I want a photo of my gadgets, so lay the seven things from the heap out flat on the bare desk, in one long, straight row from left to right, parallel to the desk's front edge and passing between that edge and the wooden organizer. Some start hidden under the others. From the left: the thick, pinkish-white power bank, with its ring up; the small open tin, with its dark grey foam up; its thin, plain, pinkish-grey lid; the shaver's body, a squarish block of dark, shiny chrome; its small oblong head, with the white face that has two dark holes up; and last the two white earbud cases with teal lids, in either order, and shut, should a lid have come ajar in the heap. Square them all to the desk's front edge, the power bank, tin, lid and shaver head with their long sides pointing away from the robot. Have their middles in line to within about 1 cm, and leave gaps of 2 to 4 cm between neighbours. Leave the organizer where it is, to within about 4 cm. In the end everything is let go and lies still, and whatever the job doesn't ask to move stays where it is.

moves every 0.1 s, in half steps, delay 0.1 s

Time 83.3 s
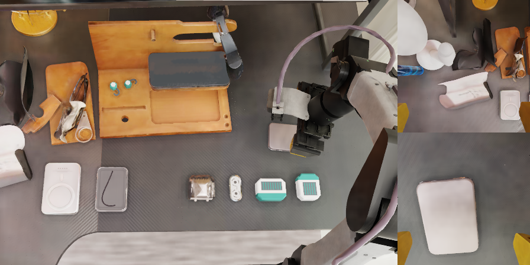C570 R574709327480598503515500599086 L417641313497588547600499508094

R492554477490490503500
R491554473488494503500
R491548471485496505500
R491540471485496505500
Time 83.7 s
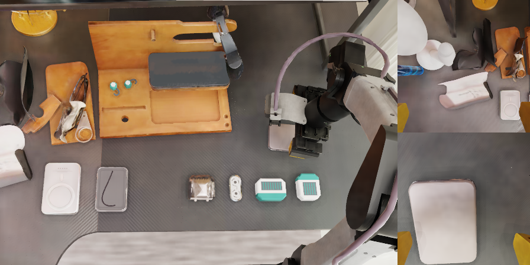C570 R574713327481598505510497599086 L417641313497588547600499508094

R491534473485496505500
R491534473485498505500
R491534473485498505495
R491534473485498505495
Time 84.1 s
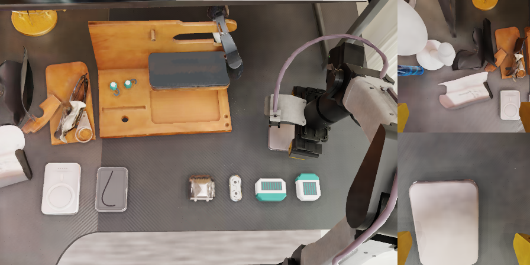C570 R574713327480598504509498600085 L417641313497588547600499508094

R492526477488498503490
R495512487494500501490
R496504496498500502490
R496502498498500502490
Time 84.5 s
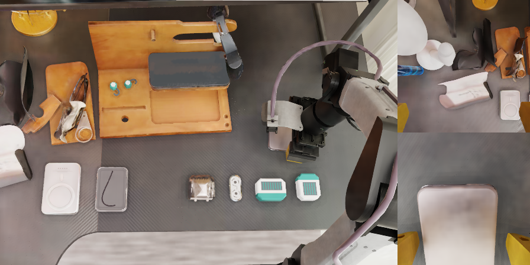C570 R574717324479598499509503600073 L417641313497588547600499508094

R498502498500500502490
R498500498500500500490
R498500498500500500490
R500500498500500500490
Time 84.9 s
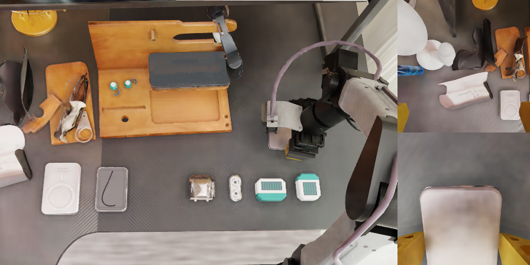C570 R573717324479598499509503600060 L417641313497588547600499508094

R500500498500500500490
R500500500500500500495
R500500498500500500495
R503478510500500500495
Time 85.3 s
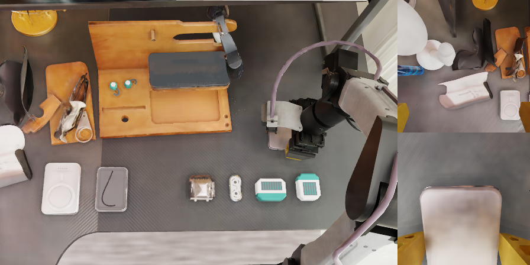C570 R573717324479598499509503600059 L417641313497588547600499508094

R506456521500500500505
R505436515
R502422518510500497500
R503436514512500497500
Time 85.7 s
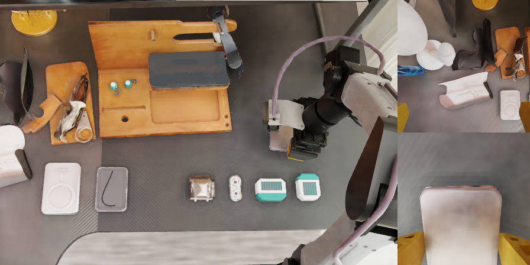C570 R573714321478597493509509599059 L417641313497588547600499508094

R505448527516500498500
R507462531514502497500
R505468527512502497500
R505468527512502497500
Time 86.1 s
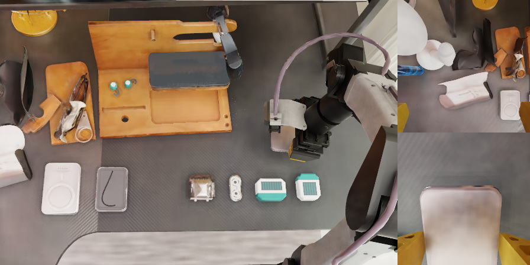C570 R573710320478597494508508599059 L417641313497588547600499508094

R505468527512500497500
R506472523510500497500
R505482515506500499500
R501492506
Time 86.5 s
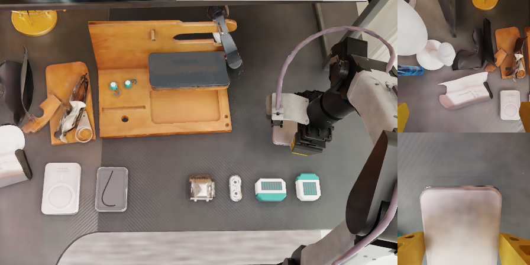C570 R573707323479598498508504600059 L417641313497588547600499508094

hold
hold
hold
R481498492500508500500
R460498482500516500500
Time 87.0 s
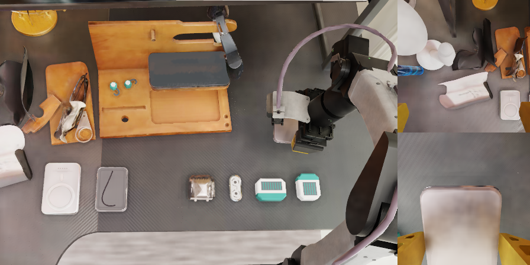C570 R573706324479598499509503600059 L417641313497588547600499508094

R419494462500540500500
R391500441496562502500
R373502427492592503500
R371504425490614503500
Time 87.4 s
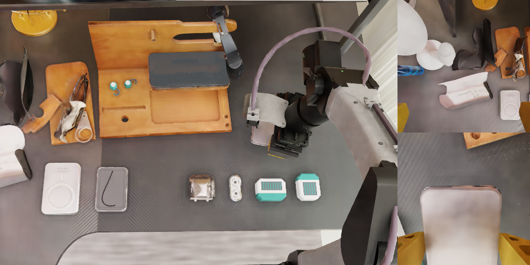C570 R558703320479598506522499598059 L417641313497588547600499508094

R377510425488632503500
R385514428488642501500
R383518428488650499500
R375518427490656497500
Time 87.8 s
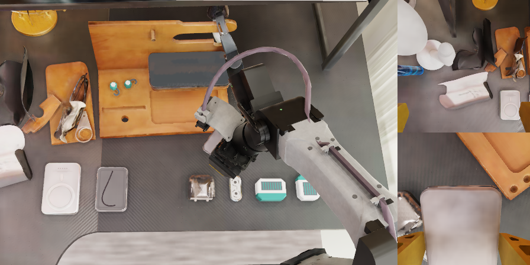C570 R535701309482597513563501578059 L417641313497588547600499508094

R367524428494652497500
R356530433498648496500
R373548447502624496500
R398568459506600497500
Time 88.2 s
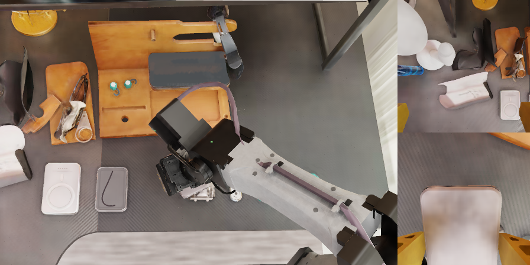C570 R514703298490598515592503538059 L417641313497588547600499508094

R449574483506572497500
R491566509506548497500
R508550519508528497500
R517548510505516492500
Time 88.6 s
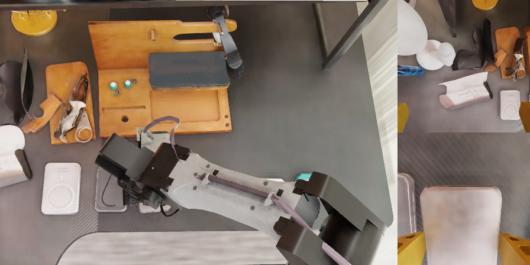C570 R501711293494598518600505508059 L417641313497588547600499508094

R526544503503510488500
R528540501501508486500
R528536501501506486500
R528534503501504488500
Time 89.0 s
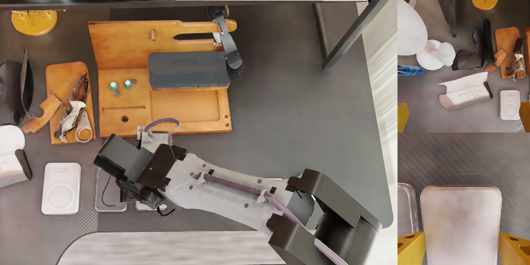C570 R500712294493598519600506504059 L417641313497588547600499508094

R526532503501504488500
R526532501501504488500
R522526500501502490500
R514514501501502494500
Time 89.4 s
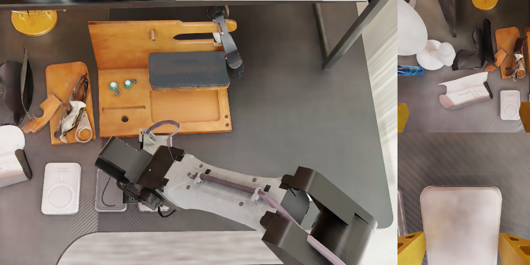C570 R502715294497598519600503503059 L417641313497588547600499508094

R506506503
R502502502
hold
hold
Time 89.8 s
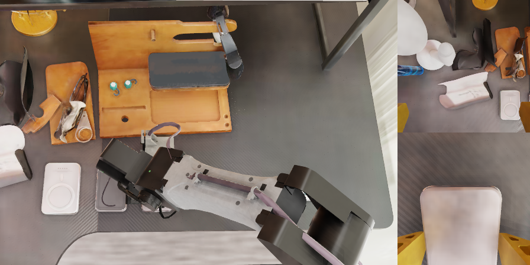C570 R503716294499598520600501503059 L417641313497588547600499508094

hold
R502496500500500500515
R502490500500500500515
R491468511500500500508
R478446522
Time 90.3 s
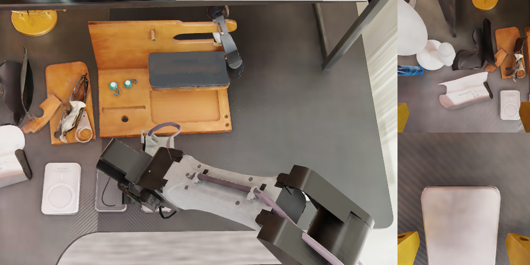C570 R504716294500598520600500503073 L417641313497588547600499508094

R488410519504500504521
R503386508507500509521
R543368512509498509510
R559350534517498514500
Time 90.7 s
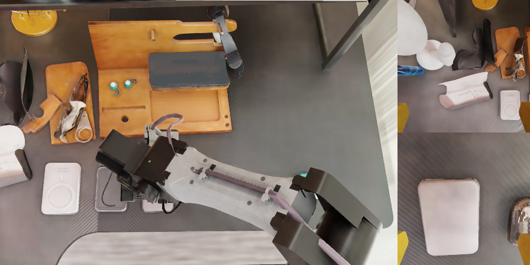C570 R508707293505598517600495501093 L417641313497588547600499508094

R577352552523496514500
R591362554525492511500
R601372551525490507500
R605374551526488505500
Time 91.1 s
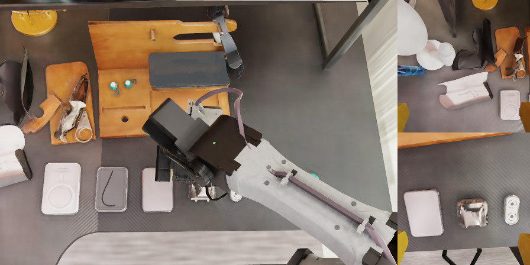C570 R524688300502597524600498496093 L417641313497588547600499508094

R608372549528486505500
R610372549528484503500
R610374545528482501500
R608376541526480501500
